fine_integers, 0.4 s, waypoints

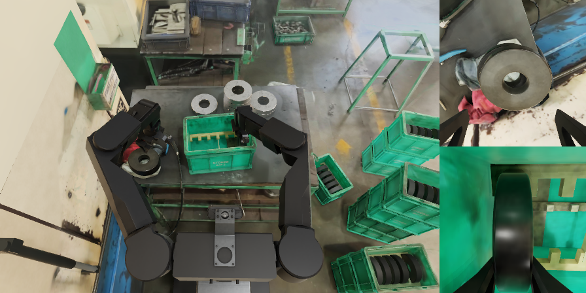R 594 -90 165, -3 -4 -100, -12 99 -3, 32. L 503 333 213, -15 19 -97, -91 36 21, 84. Camera -116 11 1245, 51 1 -86, 1 -100 0
59394,-8954,16471,1908,-31049,565,3163,50296,33321,21349,17278,-25730,-3754,8403

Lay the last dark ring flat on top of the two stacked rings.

60179,-8621,18017,1743,-31313,193,0,50286,33323,21336,17278,-25724,-3755,8452
